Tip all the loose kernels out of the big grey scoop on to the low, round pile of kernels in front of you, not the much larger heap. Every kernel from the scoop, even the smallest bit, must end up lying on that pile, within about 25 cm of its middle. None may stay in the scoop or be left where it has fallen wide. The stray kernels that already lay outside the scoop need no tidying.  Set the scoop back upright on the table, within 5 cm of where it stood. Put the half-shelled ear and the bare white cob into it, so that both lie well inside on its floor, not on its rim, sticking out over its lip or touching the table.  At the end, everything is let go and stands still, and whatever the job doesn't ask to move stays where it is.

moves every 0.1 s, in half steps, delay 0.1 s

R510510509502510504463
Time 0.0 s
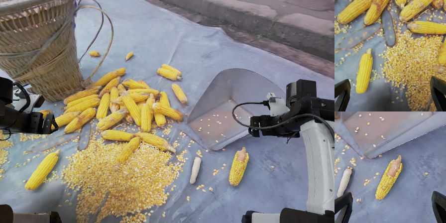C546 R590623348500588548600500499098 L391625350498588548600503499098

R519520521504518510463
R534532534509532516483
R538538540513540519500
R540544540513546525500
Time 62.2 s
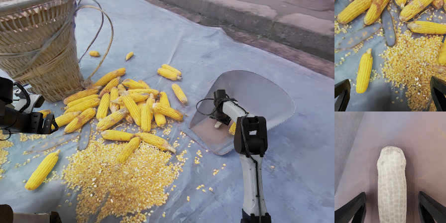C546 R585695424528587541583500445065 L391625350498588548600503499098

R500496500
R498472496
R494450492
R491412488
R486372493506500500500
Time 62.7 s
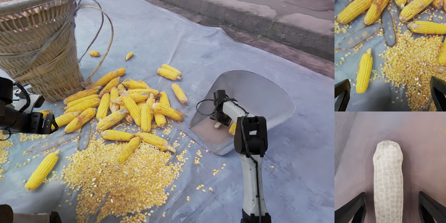C546 R586695421528588537583497445065 L391625350498588548600503499098

R482338499514500499500
R482326499518500501500
R481334481516500501500
R480346467514502499500
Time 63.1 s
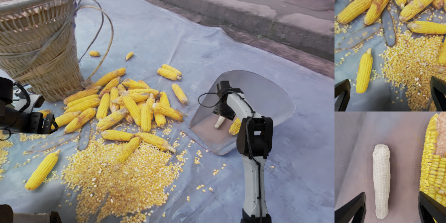C546 R586676417528589536583496445065 L391625350498588548600503499098

R480358453514502499500
R479362449514502499500
R485370443512502499500
R487382443510502500500
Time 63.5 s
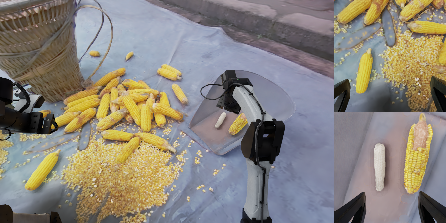C546 R584656408527588538583498445065 L391625350498588548600503499098

R488418469510502500500
R490444491510502500500
R490468500508502498500
R490476500506500498500
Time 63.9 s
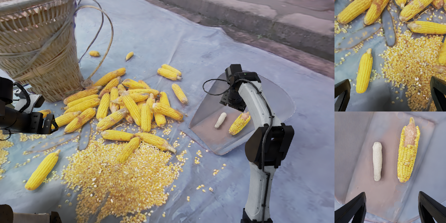C546 R584646403527588539583499445065 L391625350498588548600503499098

R490478500506500498500
R490478500
R492478500
R496484500
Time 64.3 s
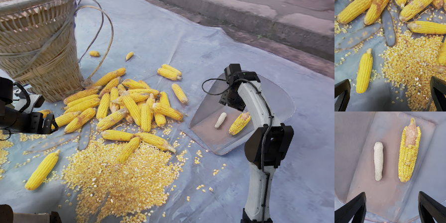C546 R583645403527587540584499445065 L391625350498588548600503499098

R500488498
R502492498
R500492498
R500494500
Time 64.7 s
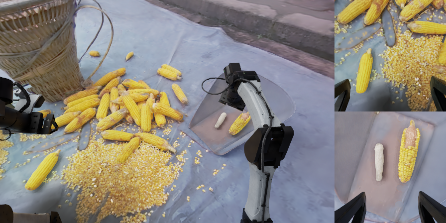C546 R583644403528587541583499445065 L391625350498588548600503499098

hold
hold
R500504500
R500504500
